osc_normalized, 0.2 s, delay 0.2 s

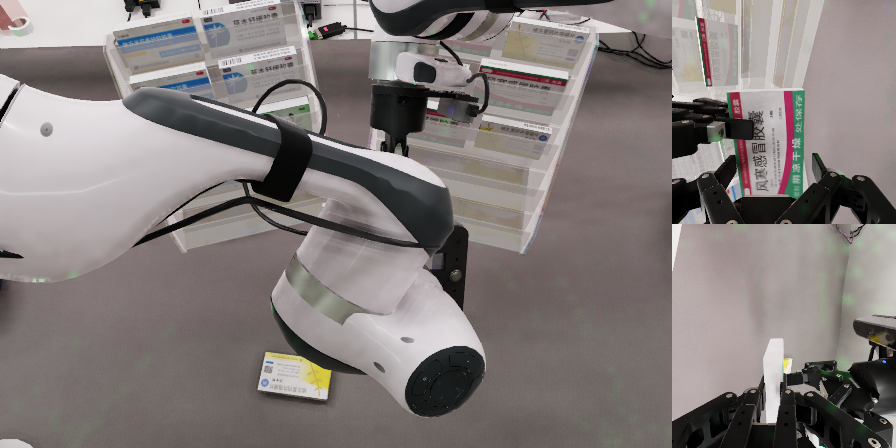R 350 -53 218, -65 9 -76, -76 -2 65, 18. L 325 -10 198, 75 17 -64, -64 0 -76, 89. Camera -23 2 799, 52 3 -86, 0 -100 -4

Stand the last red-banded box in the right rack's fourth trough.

[0.000, 0.000, 0.000, 0.000, 0.000, 0.000, 0.59, -0.054, -0.012, 0.051, 0.000, 0.003, -0.004, -1.00]
